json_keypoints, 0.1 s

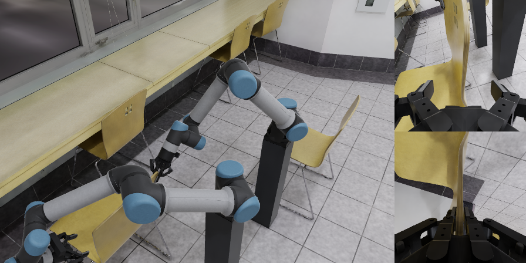R 366 373 26, 7 68 -73, -96 -16 -23, 11. L 389 822 9, -7 -86 -51, -95 21 -23, 85. Camera -466 1230 1249, 44 -65 -62, -83 -56 0
{"right": {"points": [357.6, 291.5, 113.6, 380.3, 375.0, 29.1, 351.1, 370.2, 21.9]}, "left": {"points": [396.8, 925.5, 69.6, 338.7, 833.5, -3.4, 438.4, 811.3, 20.7]}}

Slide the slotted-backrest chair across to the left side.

{"right": {"points": [359.9, 292.0, 116.5, 378.4, 375.7, 31.9, 359.3, 372.5, 26.9]}, "left": {"points": [398.5, 923.3, 58.9, 340.3, 830.2, -12.5, 440.1, 808.3, 11.9]}}
